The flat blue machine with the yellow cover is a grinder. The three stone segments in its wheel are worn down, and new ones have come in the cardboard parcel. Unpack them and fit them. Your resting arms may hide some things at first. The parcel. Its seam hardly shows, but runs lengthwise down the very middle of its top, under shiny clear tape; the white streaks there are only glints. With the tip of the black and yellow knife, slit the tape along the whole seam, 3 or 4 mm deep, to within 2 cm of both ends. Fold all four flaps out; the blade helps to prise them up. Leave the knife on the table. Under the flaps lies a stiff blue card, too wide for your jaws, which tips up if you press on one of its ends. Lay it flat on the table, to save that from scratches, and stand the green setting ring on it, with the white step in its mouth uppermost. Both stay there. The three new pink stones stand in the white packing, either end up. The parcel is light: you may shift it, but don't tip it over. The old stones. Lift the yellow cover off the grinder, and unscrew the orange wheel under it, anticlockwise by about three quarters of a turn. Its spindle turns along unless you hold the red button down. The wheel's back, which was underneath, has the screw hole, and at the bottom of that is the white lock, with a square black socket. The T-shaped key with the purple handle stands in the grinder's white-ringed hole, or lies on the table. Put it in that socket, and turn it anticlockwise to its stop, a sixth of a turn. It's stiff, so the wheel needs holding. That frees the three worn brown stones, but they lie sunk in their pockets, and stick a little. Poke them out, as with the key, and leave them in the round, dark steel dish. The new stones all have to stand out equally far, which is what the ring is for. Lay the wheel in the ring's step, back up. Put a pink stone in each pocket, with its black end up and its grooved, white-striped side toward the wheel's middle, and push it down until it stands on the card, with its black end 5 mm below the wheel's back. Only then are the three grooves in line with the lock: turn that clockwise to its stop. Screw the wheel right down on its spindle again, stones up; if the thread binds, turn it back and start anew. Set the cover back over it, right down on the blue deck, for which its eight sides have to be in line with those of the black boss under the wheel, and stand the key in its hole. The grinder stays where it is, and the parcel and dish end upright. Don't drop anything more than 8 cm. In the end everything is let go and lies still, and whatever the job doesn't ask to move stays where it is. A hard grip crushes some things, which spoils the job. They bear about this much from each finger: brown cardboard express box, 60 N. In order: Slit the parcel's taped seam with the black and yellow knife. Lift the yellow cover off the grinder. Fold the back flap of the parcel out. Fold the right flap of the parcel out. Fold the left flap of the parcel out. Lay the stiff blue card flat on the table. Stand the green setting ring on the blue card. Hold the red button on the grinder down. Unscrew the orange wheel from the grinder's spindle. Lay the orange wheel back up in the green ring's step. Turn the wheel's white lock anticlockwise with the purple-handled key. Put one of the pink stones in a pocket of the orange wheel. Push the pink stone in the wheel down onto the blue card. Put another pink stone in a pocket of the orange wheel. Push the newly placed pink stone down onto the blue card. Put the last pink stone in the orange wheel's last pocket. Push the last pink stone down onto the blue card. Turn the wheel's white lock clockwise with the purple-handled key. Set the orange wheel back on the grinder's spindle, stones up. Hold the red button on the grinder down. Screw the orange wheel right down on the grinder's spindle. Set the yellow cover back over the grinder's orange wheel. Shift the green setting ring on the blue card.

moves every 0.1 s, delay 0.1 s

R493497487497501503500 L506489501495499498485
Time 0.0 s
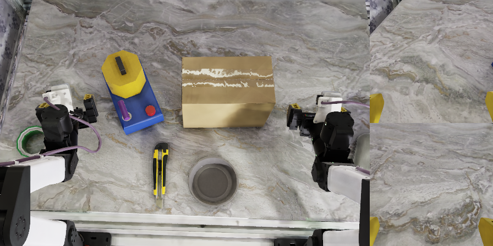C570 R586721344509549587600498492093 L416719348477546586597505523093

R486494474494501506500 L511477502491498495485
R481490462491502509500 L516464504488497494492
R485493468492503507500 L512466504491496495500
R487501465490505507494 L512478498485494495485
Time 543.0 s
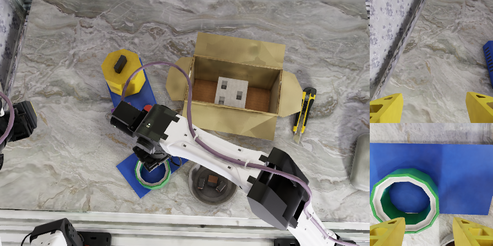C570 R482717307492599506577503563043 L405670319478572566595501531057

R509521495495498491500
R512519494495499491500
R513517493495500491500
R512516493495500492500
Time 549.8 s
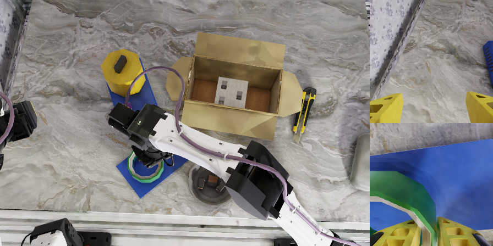C570 R481727309499600501586501550013 L405670319478572566595501531057

R501498500
R501498500
hold
hold
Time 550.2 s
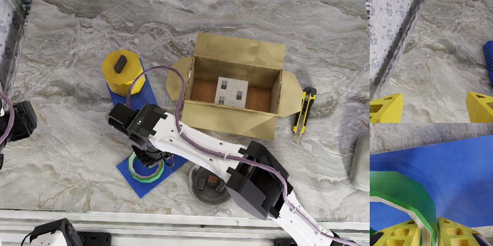C570 R481727309499600500587500549013 L405670319478572566595501531057

hold
R498504501
R496509502501499502490
R498511501501499501490
R500514500500499500490
R500516500
R500517500
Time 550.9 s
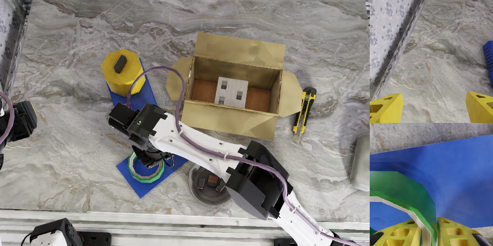C570 R481728308500600500587500549013 L405670319478572566595501531057

R499516501
R499516501
R498513501501499501514
R498513501501499501506
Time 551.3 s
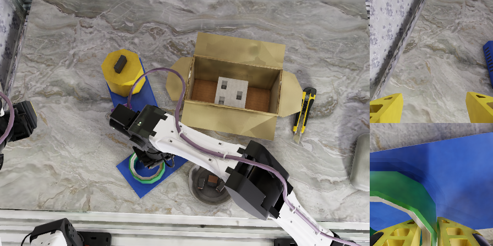C570 R481729308500600500587500549013 L405670319478572566595501531057

R504512498499499498522
R509511495498499495514
R504487497499499498509
R499464500501500500500
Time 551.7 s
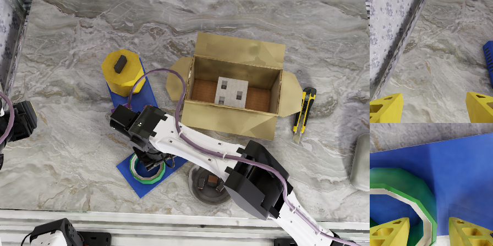C570 R481729308500600500587500549035 L405670319478572566595501531057

R502453494508504501500
R507451486514508501500
R530455481517512499508
R540451480520513500508
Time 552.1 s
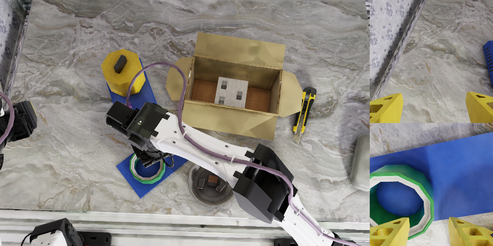C570 R483720307500600507589497545037 L405670319478572566595501531057

R542454493519513503507
R538460506518512506500
R536469511515510506500
R526480511511507505500
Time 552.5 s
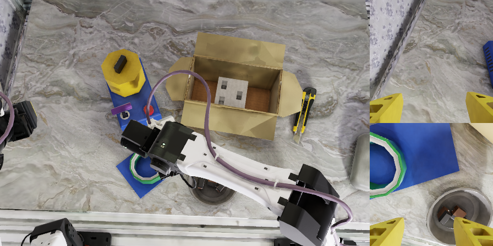C570 R496708301504598521593489535045 L405670319478572566595501531057

R527481513510507505500
R530480514510506505500
R538478514511506505500
R530479512510505505500
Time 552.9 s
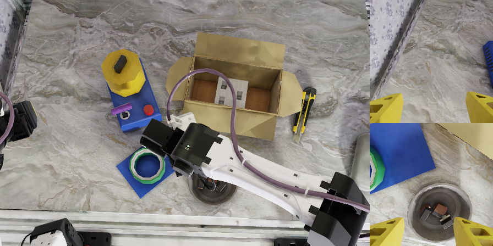C570 R507704303504596527595488528045 L405670319478572566595501531057

R529479513510504506506
R530481513510504505506
R538482514509505504500
R529482512509503504500
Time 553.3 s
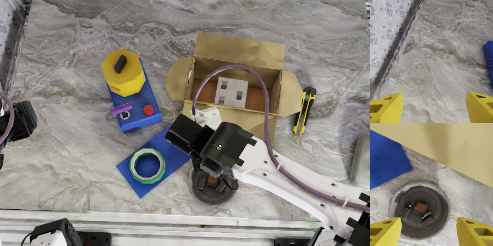C570 R518699305504595532597489521051 L405670319478572566595501531057

R529481512510502504500
R531482512510502503500
R539482513511503503500
R529484512510502503500
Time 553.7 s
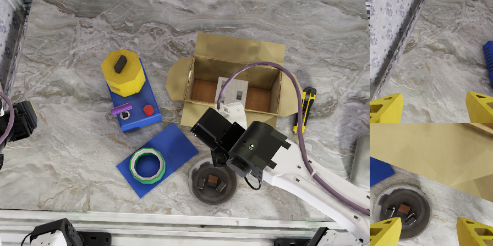C570 R528694307503593537598491515051 L405670319478572566595501531057

R529483511510501503505
R530483512511501503505
R538482513512503503500
R528483511511502502500
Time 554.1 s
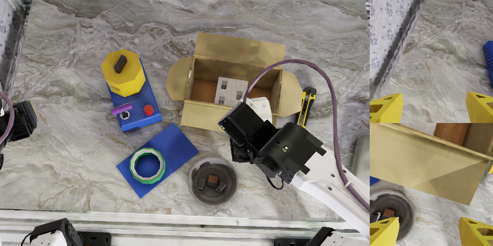C570 R540690309504591542599492509055 L405670319478572566595501531057

R526481512512502503500
R529482513512502502500
R537481514513503502500
R527482511512501502500
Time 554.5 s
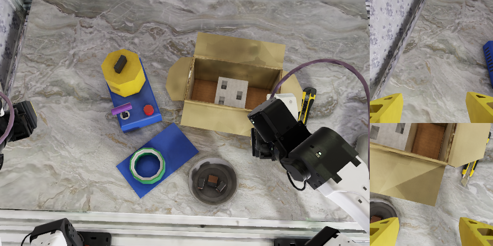C570 R550686311505587548600493502055 L405670319478572566595501531057

R525481511513501502505
R527482513513501502505
R535481515514502503500
R524482512512500503500
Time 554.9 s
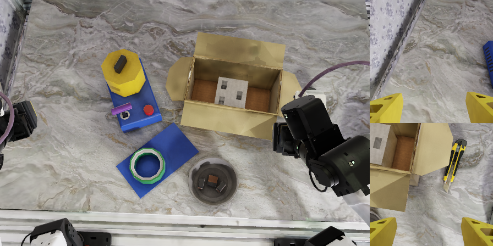C570 R562681312508583555600494495060 L405670319478572566595501531057

R520481512512498503500
R521482514512497503500
R527480515513499504500
R520481513513497504500
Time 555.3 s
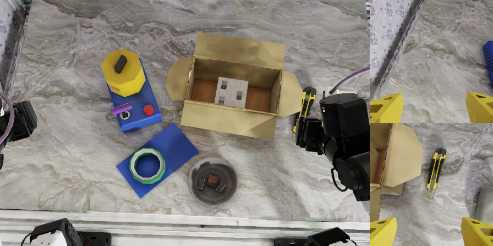C570 R574677314512579560599495487060 L405670319478572566595501531057

R513483512511495503500
R509486512510494503500
R510487512509495503500
R507486511510495503500
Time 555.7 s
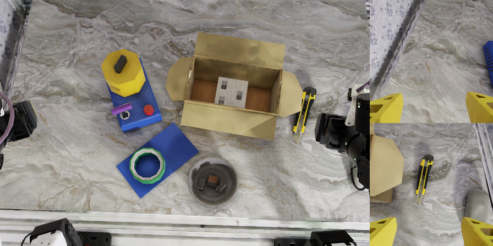C570 R582675315513577562599497483060 L405670319478572566595501531057

R504485511510494502500
R501485511510494502500
R501484511510495501500
R502484511511495501500
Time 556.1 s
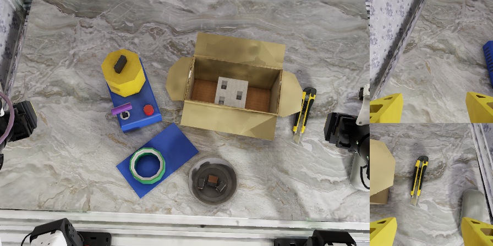C570 R586675315513577562598498482060 L405670319478572566595501531057

R502483512511496501500
R503482512511496501500
R499483511511495501500
R497483511511495501500
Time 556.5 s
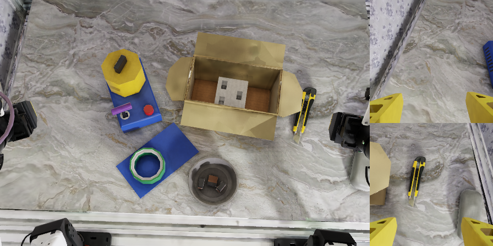C570 R589675315513577562598499481060 L405670319478572566595501531057

R495483512511495501500
R495483512511495500500
R496483511510495500500
R496483511510496500500
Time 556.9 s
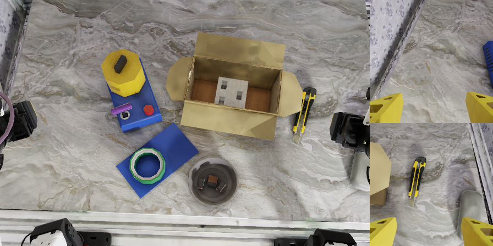C570 R589674315512577563598499482060 L405670319478572566595501531057

R497485510509497500500
R497487508508498500500
R498491506505498500500
R499496504
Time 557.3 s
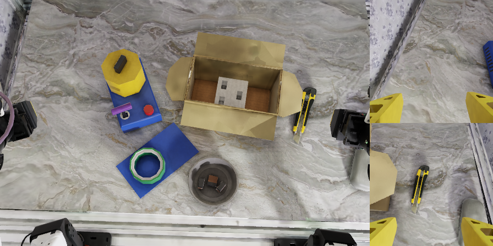C570 R588671317510572568599500485060 L405670319478572566595501531057

R500499502
hold
hold
hold
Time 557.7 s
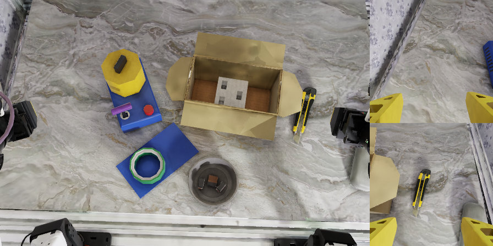C570 R588670318509571570599501486060 L405670319478572566595501531057

hold
hold
hold
hold
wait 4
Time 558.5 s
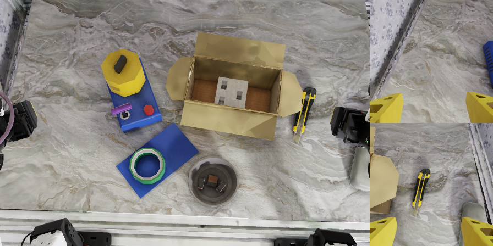C570 R588670318509571570599501486060 L405670319478572566595501531057

hold
hold
hold
hold
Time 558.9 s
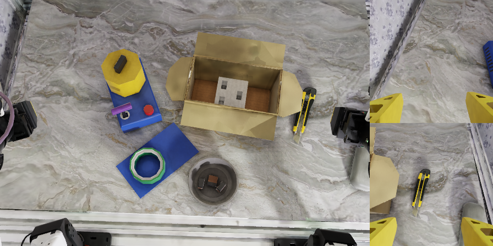C570 R588670318509571570599501486060 L405670319478572566595501531057

done
